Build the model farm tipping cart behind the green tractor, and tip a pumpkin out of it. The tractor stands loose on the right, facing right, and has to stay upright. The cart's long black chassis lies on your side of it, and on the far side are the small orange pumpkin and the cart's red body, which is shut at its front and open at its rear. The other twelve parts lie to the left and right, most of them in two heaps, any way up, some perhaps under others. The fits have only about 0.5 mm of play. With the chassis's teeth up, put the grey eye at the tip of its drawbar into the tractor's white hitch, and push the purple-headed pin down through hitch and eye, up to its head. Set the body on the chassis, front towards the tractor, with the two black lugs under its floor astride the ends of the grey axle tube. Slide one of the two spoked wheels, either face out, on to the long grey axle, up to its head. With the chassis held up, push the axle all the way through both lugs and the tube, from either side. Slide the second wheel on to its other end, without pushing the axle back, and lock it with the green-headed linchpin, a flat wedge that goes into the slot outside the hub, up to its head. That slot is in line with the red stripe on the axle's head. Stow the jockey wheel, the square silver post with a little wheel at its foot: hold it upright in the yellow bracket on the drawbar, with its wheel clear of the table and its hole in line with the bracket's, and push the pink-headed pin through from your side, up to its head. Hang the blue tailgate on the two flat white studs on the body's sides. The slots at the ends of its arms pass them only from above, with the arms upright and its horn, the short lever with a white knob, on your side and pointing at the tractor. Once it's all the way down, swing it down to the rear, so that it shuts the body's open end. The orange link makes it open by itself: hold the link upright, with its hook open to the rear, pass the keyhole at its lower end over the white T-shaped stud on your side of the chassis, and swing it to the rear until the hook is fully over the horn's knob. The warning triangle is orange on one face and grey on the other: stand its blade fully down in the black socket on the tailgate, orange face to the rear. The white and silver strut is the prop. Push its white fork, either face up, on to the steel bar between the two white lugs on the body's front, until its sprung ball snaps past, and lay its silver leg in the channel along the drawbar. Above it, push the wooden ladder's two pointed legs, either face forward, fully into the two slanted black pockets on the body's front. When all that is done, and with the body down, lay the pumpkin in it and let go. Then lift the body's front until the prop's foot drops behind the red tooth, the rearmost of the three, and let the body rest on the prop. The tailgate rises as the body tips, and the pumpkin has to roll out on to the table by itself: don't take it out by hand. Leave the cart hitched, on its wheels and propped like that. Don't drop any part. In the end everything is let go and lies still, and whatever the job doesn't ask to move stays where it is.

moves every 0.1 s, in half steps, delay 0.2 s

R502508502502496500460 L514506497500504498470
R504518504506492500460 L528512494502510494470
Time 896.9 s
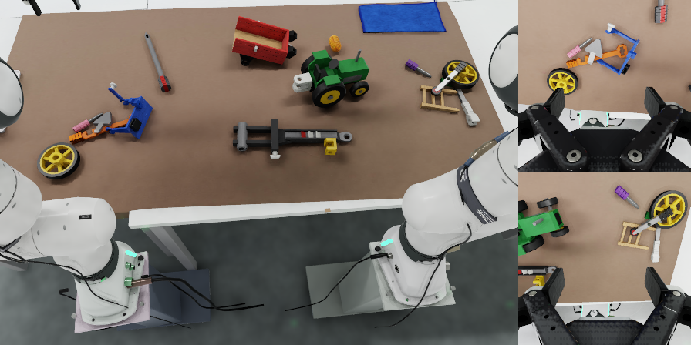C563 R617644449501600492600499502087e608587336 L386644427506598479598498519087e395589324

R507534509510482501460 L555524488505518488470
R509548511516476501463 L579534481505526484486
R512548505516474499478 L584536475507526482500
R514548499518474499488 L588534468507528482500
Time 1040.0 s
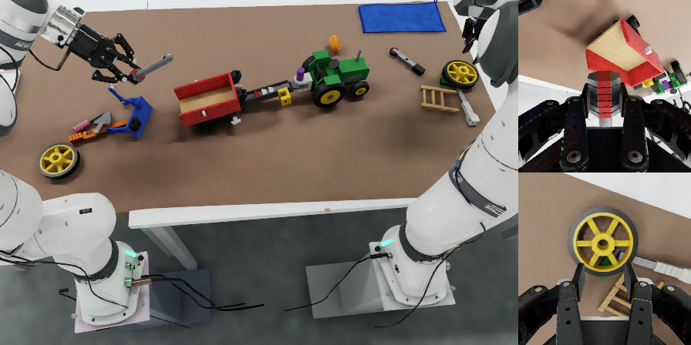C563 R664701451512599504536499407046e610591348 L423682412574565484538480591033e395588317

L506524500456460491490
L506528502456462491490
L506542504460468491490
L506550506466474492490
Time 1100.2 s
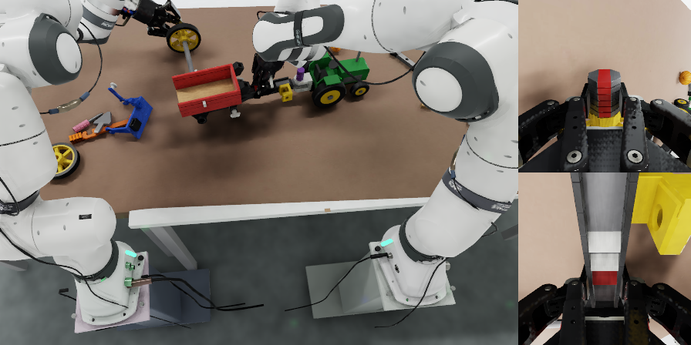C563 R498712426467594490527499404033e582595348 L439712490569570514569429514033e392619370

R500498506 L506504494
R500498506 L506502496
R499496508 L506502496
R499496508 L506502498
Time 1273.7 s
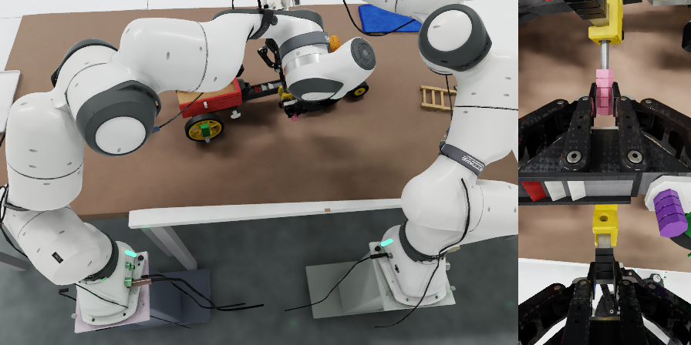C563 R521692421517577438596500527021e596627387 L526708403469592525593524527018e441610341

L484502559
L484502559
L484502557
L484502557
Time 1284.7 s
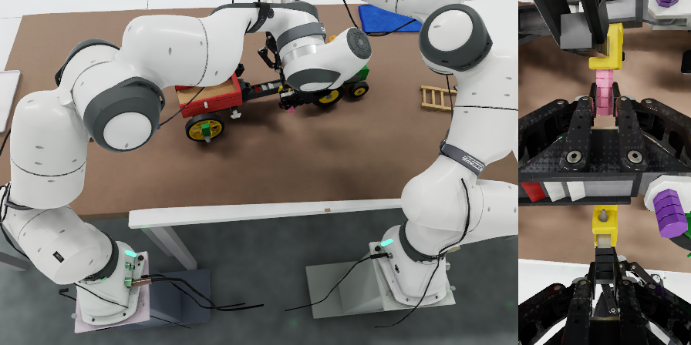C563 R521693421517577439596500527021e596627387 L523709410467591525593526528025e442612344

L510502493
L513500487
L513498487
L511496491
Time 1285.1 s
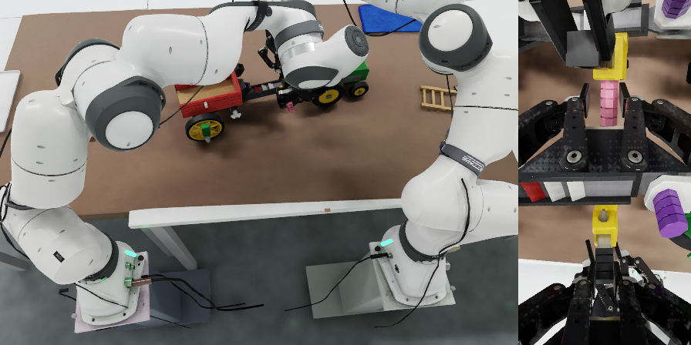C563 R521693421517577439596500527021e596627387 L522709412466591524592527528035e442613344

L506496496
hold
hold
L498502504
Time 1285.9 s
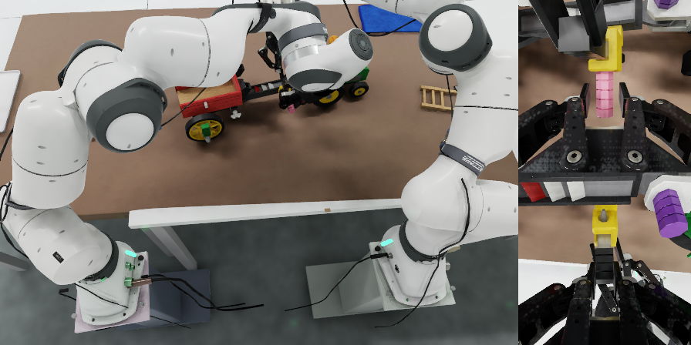C563 R521693421517577439596499527021e596627387 L524709410466591525592527527035e443613344

R498498500498500500518 L502490498
R498500500498500502519 L506474494
R494500502500500504511 L511460491
R488500501 L515442485
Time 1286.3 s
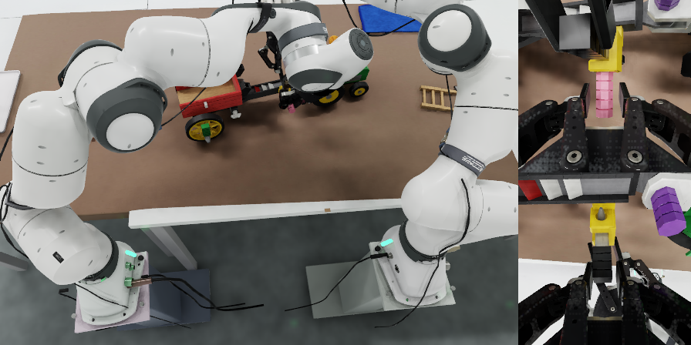C563 R523692421519576438596498527039e596627387 L524708411466591526592526528035e443613343

R488500501 L515430481
R488494501 L495420478500500498500
R488488499 L473414478500498496500
R488476499 L443420478500494496500
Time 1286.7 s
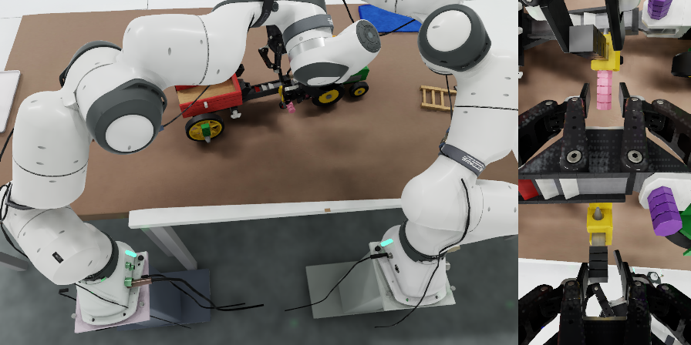C563 R523692421519576438596499527039e596627387 L526700410466590526592526530035e442612342

R490468497 L417428477498492494500
R492460497 L400442473496490494500
R498450496 L384458470496488494500
R500444494 L380470470497488492500
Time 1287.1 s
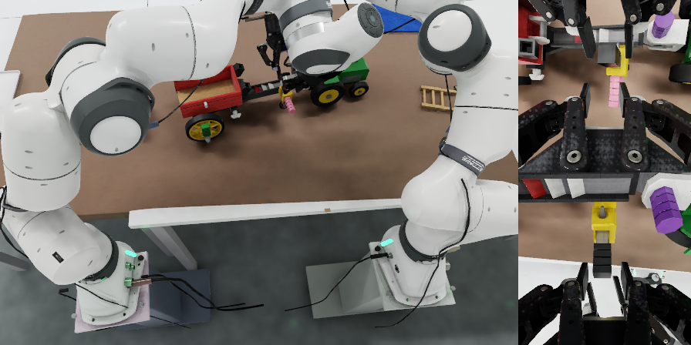C563 R521690422517577439596500527039e596627387 L521689411466590528591524533035e438607339

R502438494 L378478468499488490500
R503452492 L406490468499490490500
R514456501 L404496466499490490500
R526460508502502498500 L402500466499488490500
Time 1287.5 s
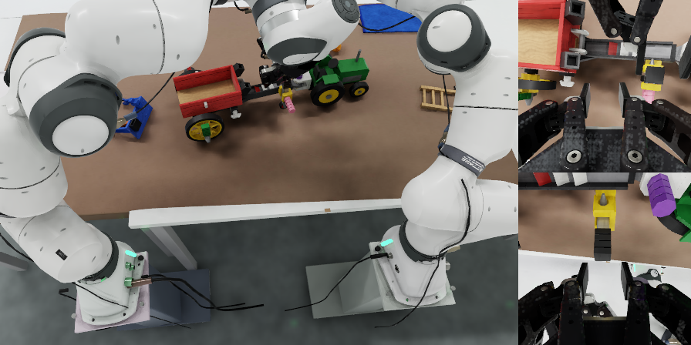C563 R521684422517577438596501527039e595626387 L508685411465590527590523538035e430600335

R535460514504502500500 L392502465499486488500
R529468512 L412502468499490490500
R549474521508500501500 L406502468499490488500
R566478530510500501500 L402502468499488488500
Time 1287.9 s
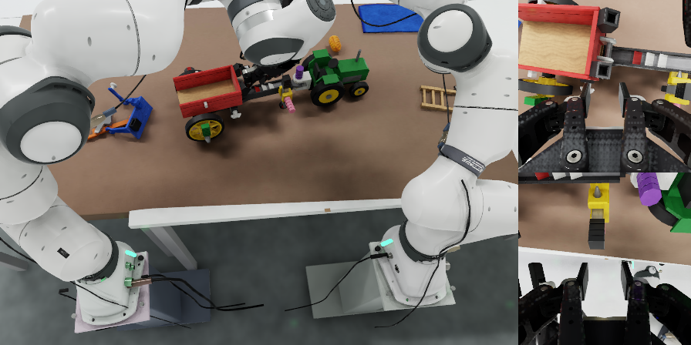C563 R524679424516578439596501526039e595625386 L495684410465590526588521543035e422594328

R582482539512502499500 L392504467499486488500
R570488531510500499500 L410504468499490488500
R576492531512500497500 L408504468499490488500
R578496533514498497500 L404506466499490486500
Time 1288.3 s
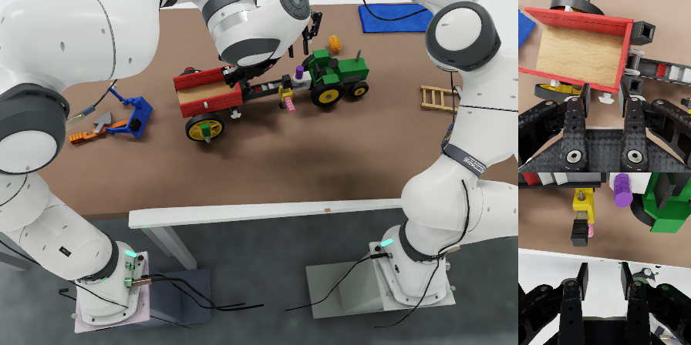C563 R531676430513580442597502524039e599622385 L483683410465590526585520548035e415591322

R586498538518498497500 L394506465499488486500
R568498528516498497500 L414506466499490486500
R570498531516498497500 L410504466499490486500
R574498533516498497500 L408504466499490486500
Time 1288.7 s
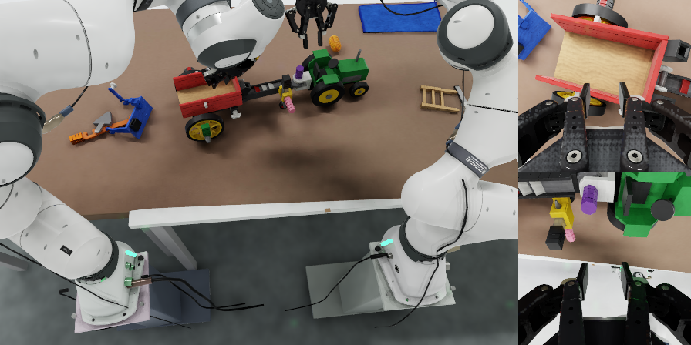C563 R540675436512582444597502524039e603621384 L473683410465590525583518552035e410589317

R581500541518498497500 L398506465499490486500
R566502528516498497500 L418508467499492486500
R570500531516500497500 L414508466499494486500
R574500533516500497500 L410506466499494486500
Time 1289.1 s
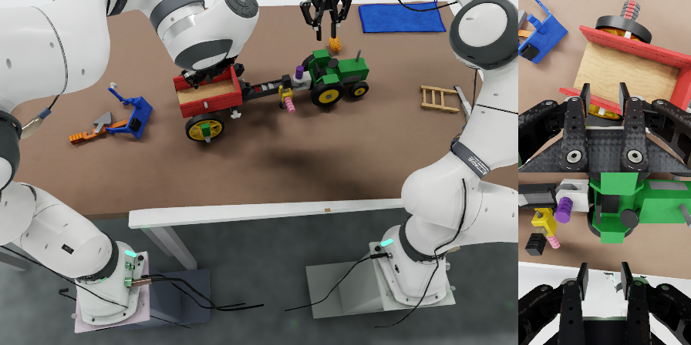C563 R549674442511585449597502523039e608618383 L462683409465590525580515558035e405587310

R584498539518498497500 L400508465499492484500
R566498528514498497500 L420506467497494486500
R566498528514498497500 L416506467497494484500
R566498530516498495500 L414506466499494484500
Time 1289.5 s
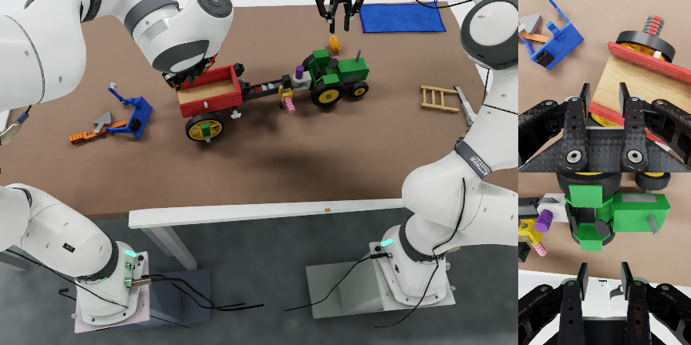C563 R560673449508588454598502522039e613617381 L448683409465591524577513563035e399587304

R572500537518498495500 L406508466499494484500
R558500526514498495500 L426510467499496486500
R549500517512498497500 L422508467501496486500
R541500511510498495500 L418508467501496484500
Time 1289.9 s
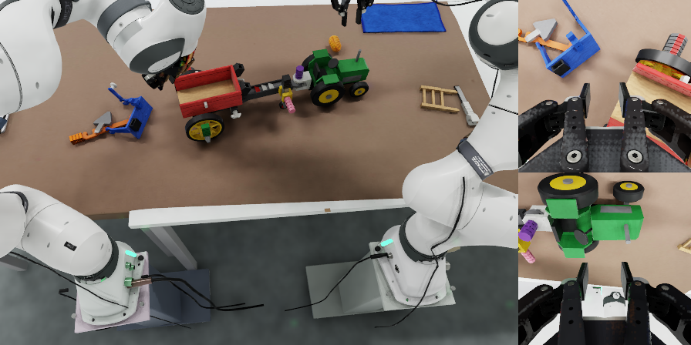C563 R567672454508591458598502521039e616616380 L438683408465591523574511567035e395587299

R537502510510498495500 L406508468501494484500
R532502506508498495500 L426508469501496486500e473516422
R524502502506498494500 L422508469503496486500e475518420
R518502497506498494500 L422508469503496486500
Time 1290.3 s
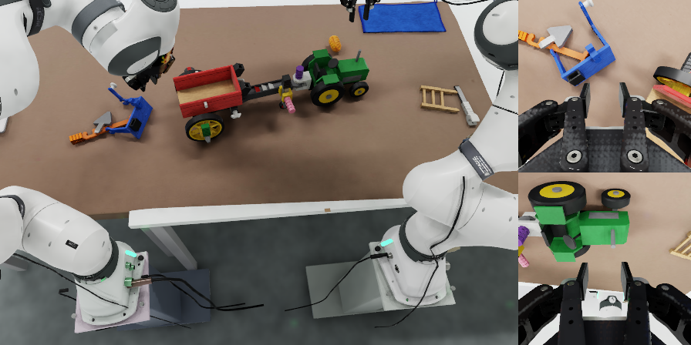C563 R572672457506592461598502520039e618615380 L426683408466592521570510570035e392588293

R514502495506496494500 L412510468503494486500
R512502495506496494500 L432510470503498486500
R514502495506496494500 L428510471505496486500
R512504493504498494500 L424510471505496486500
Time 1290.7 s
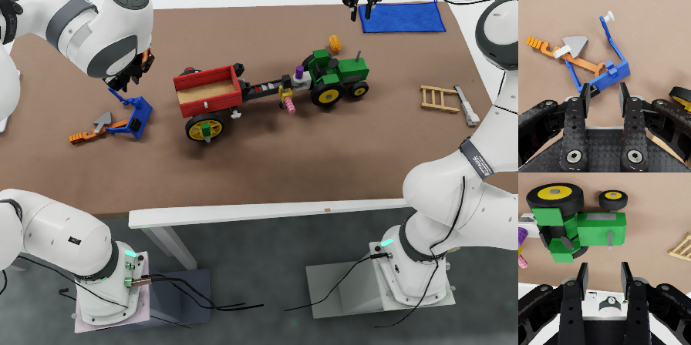C563 R573672458506592462598502520039e619615379 L414682407467592520567508574035e390589288

R510504493 L412510472505496488500
R505504492 L430508473505498490500
R500504496 L433508476507500490500
L441508476507500492500
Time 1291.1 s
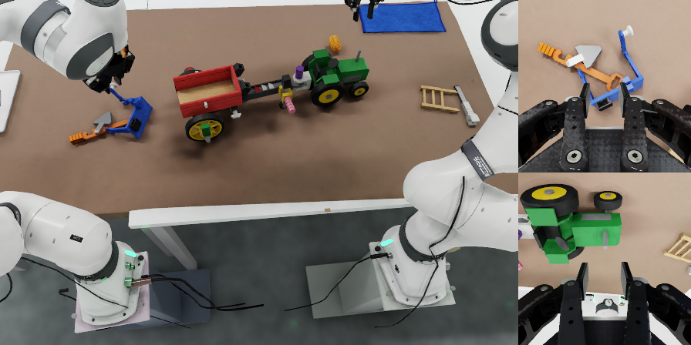C563 R575672457509593464598499521039e620613377 L402683406469593518562505578035e389590283

L443508476507500492500
R498500504 L447508477507500492500
R498500504 L457508477507502492500
R498500504 L467508478507504492500
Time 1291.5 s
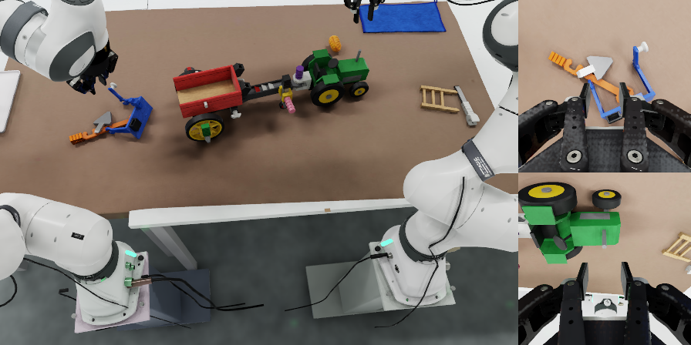C563 R574672457510593464598498522039e620613377 L394683406469594518559504580035e388591281

R498500504 L475508478507504492500
L479508479506506494500
L479508479506506494500
L479508479506506494500
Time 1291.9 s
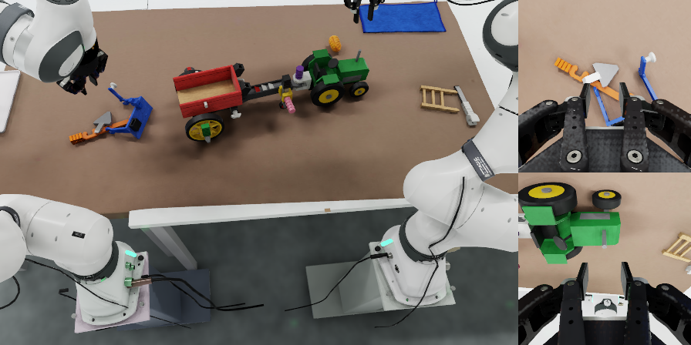C563 R574672457510593464598498522039e620613377 L389683405470594518557503582035e388591279

L479508479506504494500
L483508479506506494500
L489508479506506494500
L495508480506508494500
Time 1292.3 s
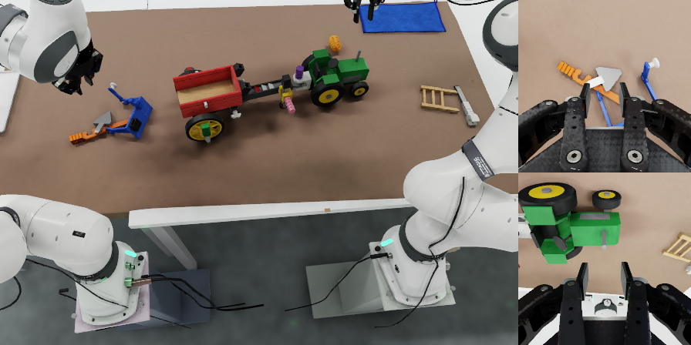C563 R574672457510593464598498522039e620613377 L386683405470594518557503582035e388592279

L497508480506508494500
L499508478506508494500
L499508478504508494500
L499508478504506494500
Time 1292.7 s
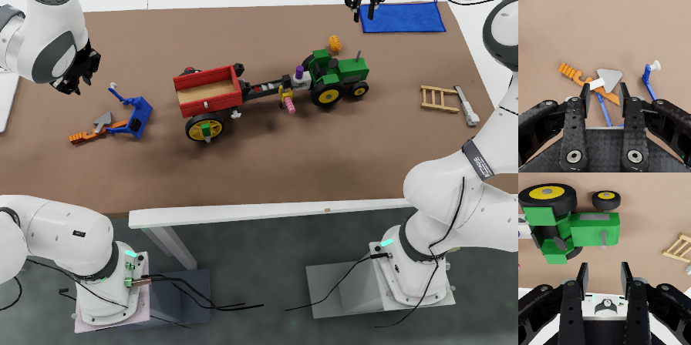C563 R575672457509593464598499521039e620613377 L385683405470594518557502582035e387592277

L499504482504504496500
L501502488
L502498494
hold
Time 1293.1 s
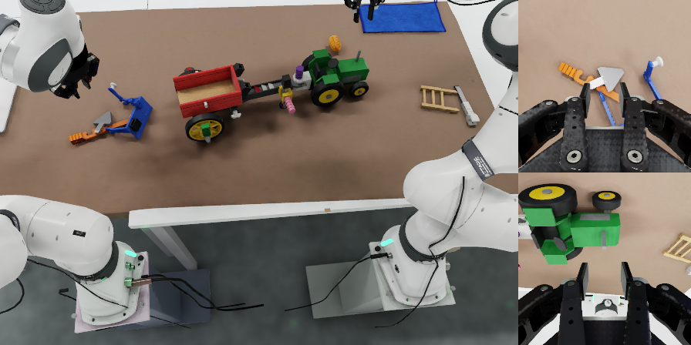C563 R574673457509593464598499521039e620613377 L385684403473594521559499581035e387593274

L502500504
L502500506
L502502506
R502498498 L502502506
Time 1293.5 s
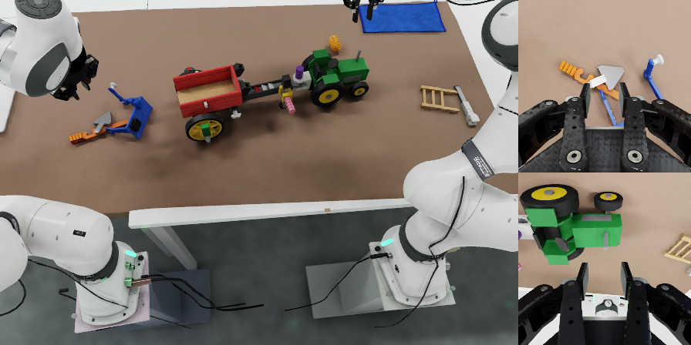C563 R574672457508593464598499521039e620613377 L385683402473594522559498580035e386594272

R504498498 L502502506
L502502506
L502502506
L502502506
L502502506
L502500506
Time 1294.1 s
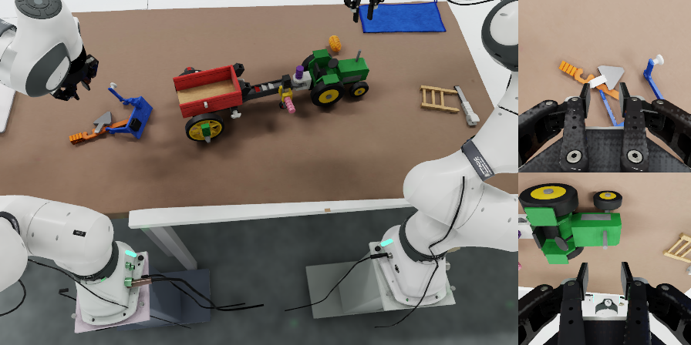C563 R574672457509593464598499521039e620613378 L385684402473594522559498580035e386594272

Re479482487 L502498506
Re456466475 L502498504
Re432452464
R500488498e419442451
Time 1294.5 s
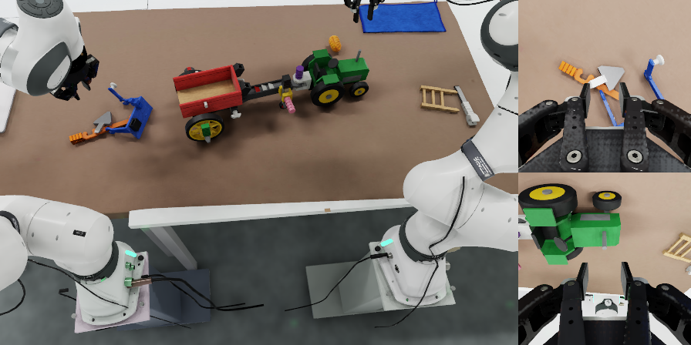C563 R574674457508592462598500521039e617612377 L385684403473594521559499580035e386594273

R502480496506498496500e411442446
R502482494506498498500e413452448
R503496492e419468459
R502516494
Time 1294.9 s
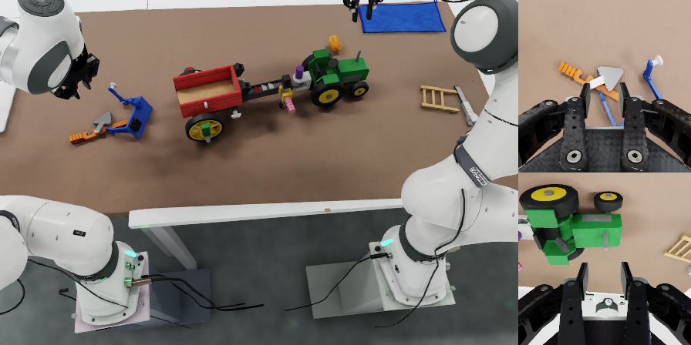C563 R574672458509593463598499521039e608607373 L385684403473594521559499580035e387594273

R502528496
R498528498
R496516502496502504500
R494500504
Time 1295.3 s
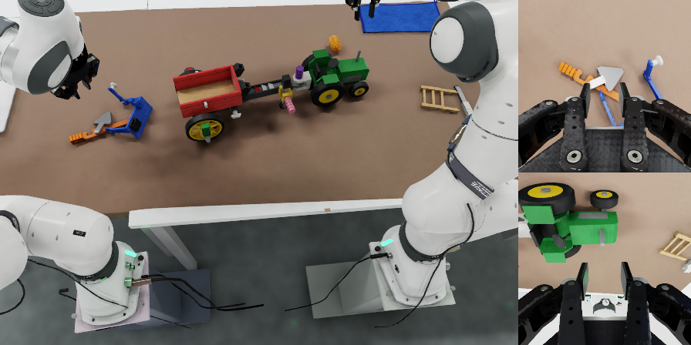C563 R575672456511593464598497522039e599603368 L385684403473594521559499580035e387594273

R491492507
R490490507
R491490507
R493492508
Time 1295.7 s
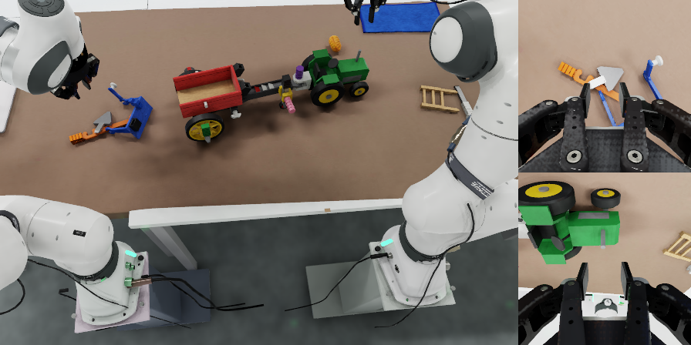C563 R575673456509593463598499521039e599603368 L385684403473594521559499580035e387594273

R498496504
hold
R504502500
R504502500
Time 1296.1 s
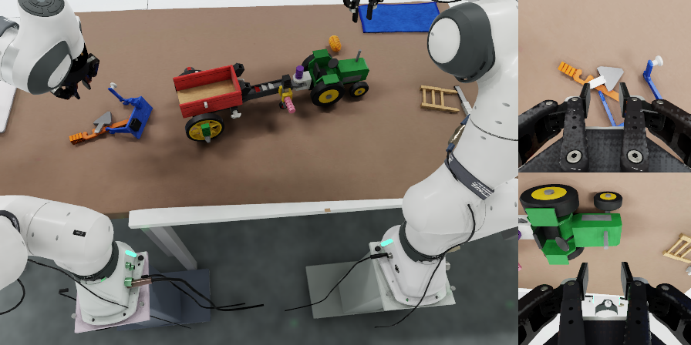C563 R574672457509593465598498522039e599603368 L385684403473594521559499581035e387594273

hold
hold
hold
hold
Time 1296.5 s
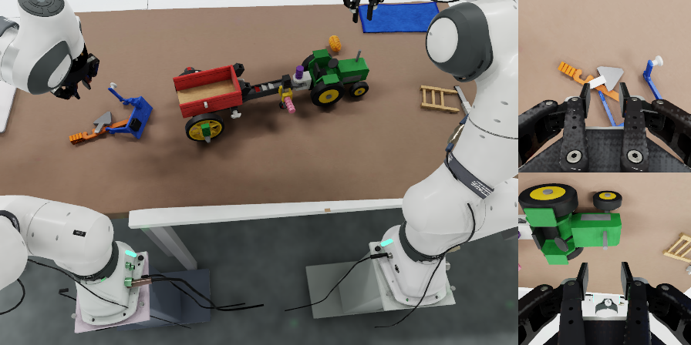C563 R574673457509593463598499521039e599604369 L385684403473594521559499581035e387594273

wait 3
R515506491502500500491
R529510486502500500491
R554522475502502500492
R576532465504502500500
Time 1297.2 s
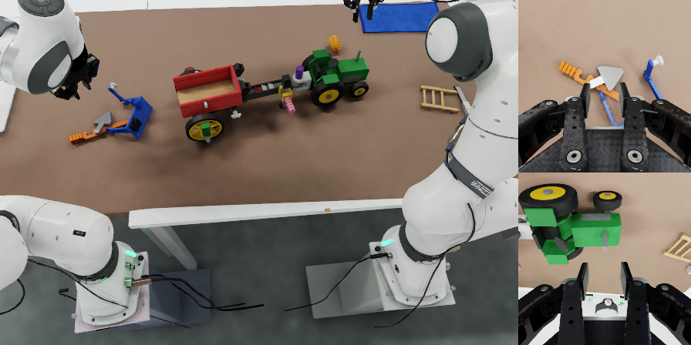C563 R574673457509593463598499521034e599604369 L385684403473594521559499581035e387594273

R585534459506502500500
R589534450508502501500
R590532444508504501500
R590534440508504503500
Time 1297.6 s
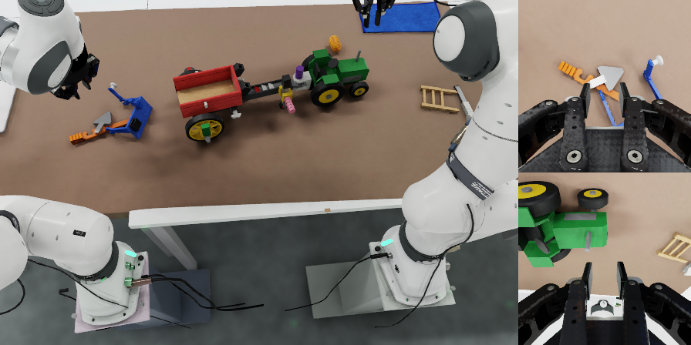C563 R583677456509592463598499520030e601602366 L385684403473594521559499581035e387594273

R565524448508502503500
R563528450508502503500
R565530450508502503500
R574536447508504503500
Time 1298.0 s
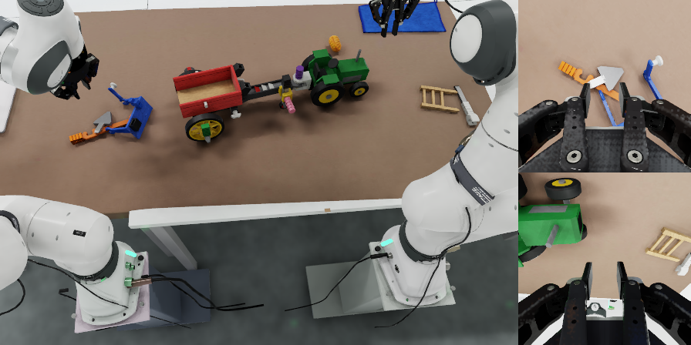C563 R596681451508593464598498518030e605597360 L385683403473594521559499581035e387594273

R559528454506502502500
R563528452508502503500
R565528452508502503500
R575534449510504503500
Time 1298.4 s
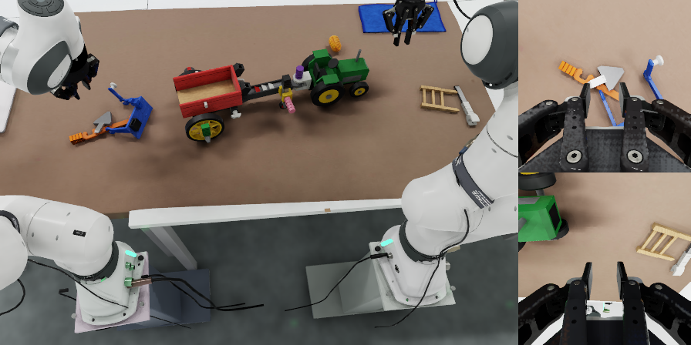C563 R606686447507594465599499517030e607594354 L385684403473594521559499581035e387594273

R559526456508502503500
R563528452508502503500
R565528452508502501500
R573532449510502501500
